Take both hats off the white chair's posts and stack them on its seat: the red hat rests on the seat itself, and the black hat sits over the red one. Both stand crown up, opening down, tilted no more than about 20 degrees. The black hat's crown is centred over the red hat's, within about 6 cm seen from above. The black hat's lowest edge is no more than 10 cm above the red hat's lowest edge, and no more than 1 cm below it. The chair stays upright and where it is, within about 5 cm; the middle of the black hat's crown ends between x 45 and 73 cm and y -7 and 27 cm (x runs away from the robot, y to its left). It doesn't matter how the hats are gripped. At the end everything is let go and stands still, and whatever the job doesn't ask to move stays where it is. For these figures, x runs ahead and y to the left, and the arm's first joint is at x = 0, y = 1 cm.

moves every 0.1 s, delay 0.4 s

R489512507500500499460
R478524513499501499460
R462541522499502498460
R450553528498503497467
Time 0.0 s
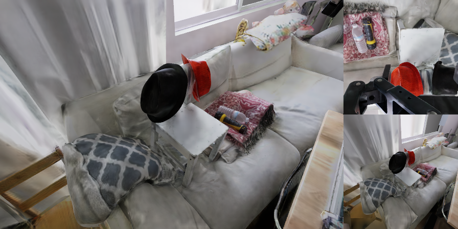C543 R607538378465594503430476433084e686474270

R442562531498504495477
R438566533499505494486
R437568533500506493500
R437568533502507493500
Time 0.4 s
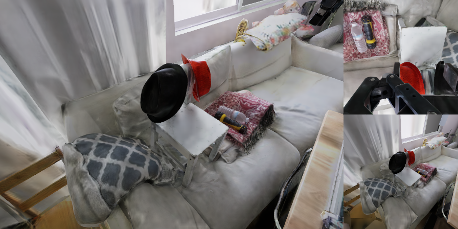C543 R600546381466594503430476433052e682469278

R436567532504509492500
R435567531506510492500
R433566527509511492500
R433566524512511493500
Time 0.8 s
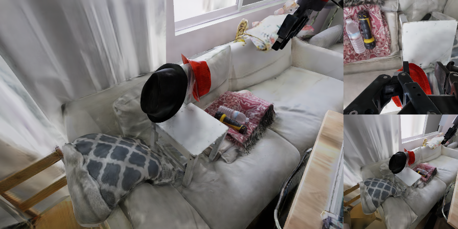C543 R582565388471596505426481436038e666459297

R441559519514510494500
R449550515514509496500
R465532511510507498500
R471524510510507500500
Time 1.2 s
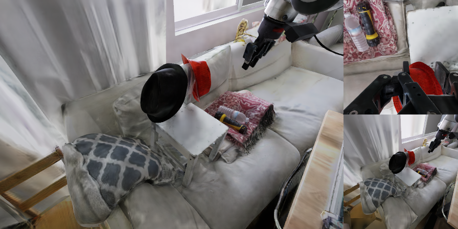C543 R565584394480597516418493443038e643457314

R473519510512507500500
R472519508515507500500
R470521504517507501500
R470521501518506501500
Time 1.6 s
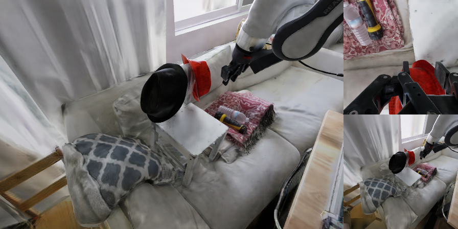C543 R553598396487595528415503448038e626461324

R475516503514505502500
R475516504516505502500
R475515503523506502500
R473516501530507503500
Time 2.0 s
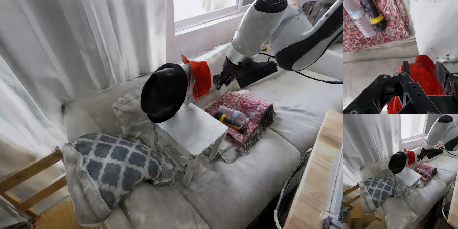C543 R547604395490590543412511454038e616464325

R469514494537507505500
R467512490540506508500
R468508488541504509500
R472506487541502510500
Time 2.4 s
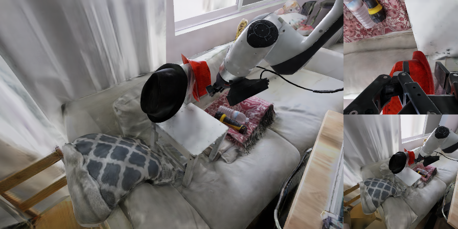C543 R541609393492580559409518462038e604469319

R477503490537501510500
R481502493533500509500
R487501499521500506500
R492500503512501504500
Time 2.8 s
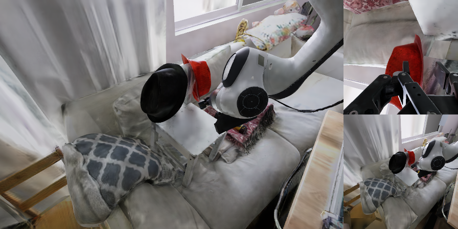C543 R534612388492550586406525477038e591478305

R495497506506502502500
R498494507503502502500
R499494505
R500495504
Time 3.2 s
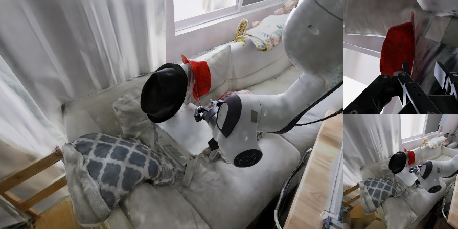C543 R530614385488526596405524481038e582489295

R501497503
R501498502
hold
hold
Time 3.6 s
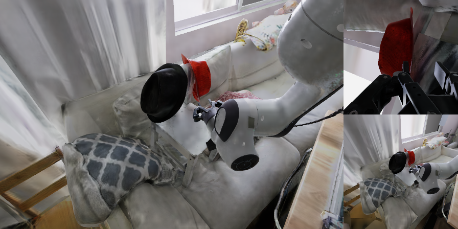C543 R529613386488523597404523483038e581491294

hold
hold
R498504511
R496508524
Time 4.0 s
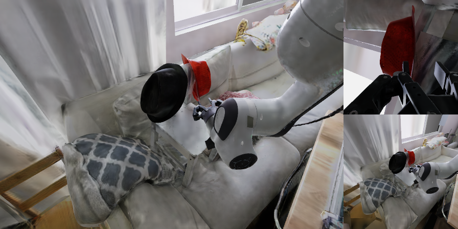C543 R530613387489523597404522484038e580491295

R493513541
R490519554500497499500
R487522556499496499500
R487524554499496499500
R487522543498496499500
R486520532498496500500e490520524
R487516518498496500500e493513517
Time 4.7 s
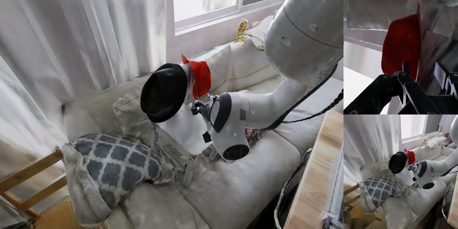C543 R529614399491521597404523486038e578495300

R489513508498496500500
R491511501498496499500
R492509497498496499500
R493508497498496499500
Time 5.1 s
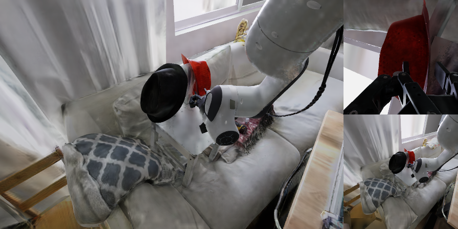C543 R528617412491521597404523486038e575500307

R494508498498496499500
R496507499498497499500
R498506500
R499504501
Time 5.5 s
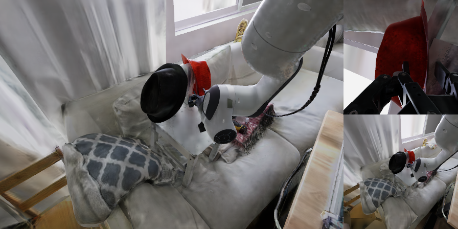C543 R527618412490521597404523486038e574501309

R499502501
hold
hold
hold
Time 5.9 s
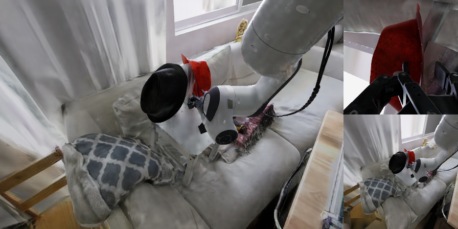C543 R526620412488523597404523483038e574501309

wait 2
R501499500500500500462
R501499500500500500462
R501499500500500500465
R501499500500500500475
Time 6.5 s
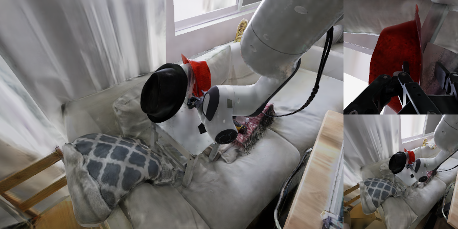C543 R526620412488523597404523483038e574501309

R501499500500500500485
R501499500500500500494
hold
hold
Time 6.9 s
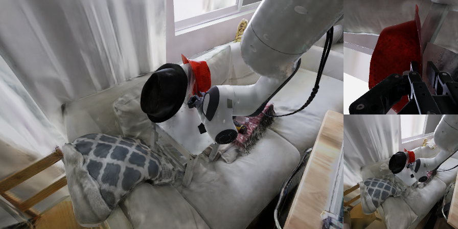C543 R526620412488523597404523483006e574501309

hold
hold
hold
hold
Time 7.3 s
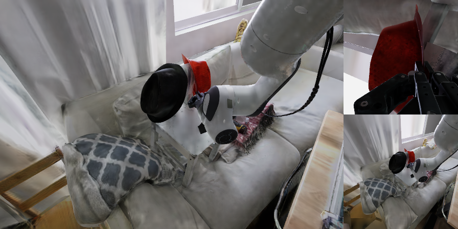C543 R526620412488523597404523482003e574501309

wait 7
R506493504
R512486508
R523479510
R531474510500501499497
R543479494501505495497e519468506
R551486478501508492498e518470501
R554495459502510486498
R557501447503512481498
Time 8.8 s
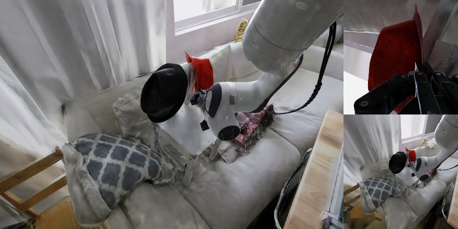C543 R531617416489522597404523484002e575499310

R550506438504511475498
R542510433504509471498
R527513435503506467498
R516516439502504466498
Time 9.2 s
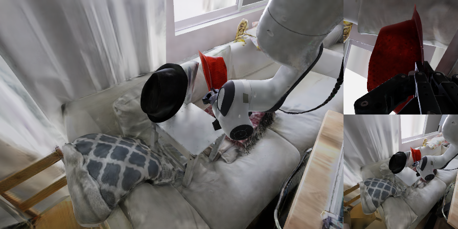C543 R547618409500524597405532493002e578494308

R502519446502502465498
R493522451502500464498
R482525456502499464498
R475527458501498464498
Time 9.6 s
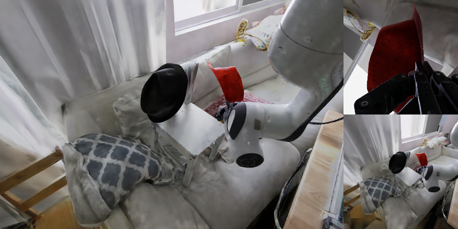C543 R558623388513522597418557499002e578495301

R468528460501497465498
R465529461502497466498
R464529464502498469498
R464530467502498471498
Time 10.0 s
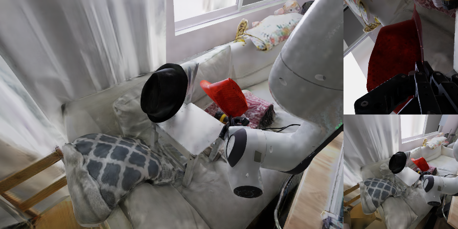C543 R556630373517518597441580495002e575501295

R467530473503499475498
R470530478503500478498
R477528485503501484498
R483526490503502488498
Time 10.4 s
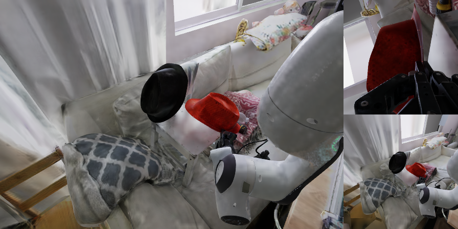C543 R545637361516515598467594491002e571512291

R491518494503503492498
R497511496503503494498
R501506496503503496498
R503502496503503496498
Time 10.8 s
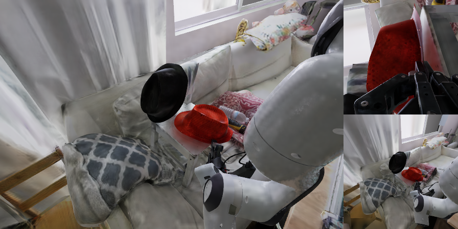C543 R537645356515513598482598490002e569522289

R503501496503504496498
R504501496503504496498
R503502496502503497498
R502503497
